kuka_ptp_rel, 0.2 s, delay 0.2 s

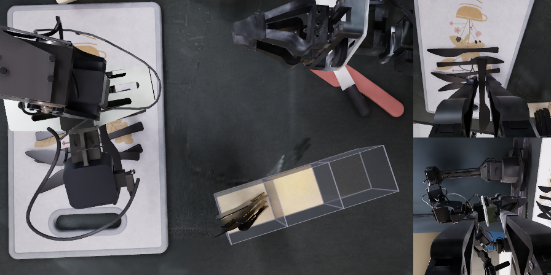R joints -1 -8 61 7 -52 87, 30 -50 221, 13 99 0, -1 0 -100, 26. L joints -7 4 19 2 69 74, -27 124 118, 2 3 -100, 19 -98 -2, 10. Camera -116 -2 709, 7 -2 -100, 0 -100 2

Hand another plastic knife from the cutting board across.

R: GRIP(25.0)
L: PTP_REL {A1 0.48, A2 -0.19, A3 -1.18, A4 0.36, A5 1.25, A6 -8.19}
L: GRIP(2.1)
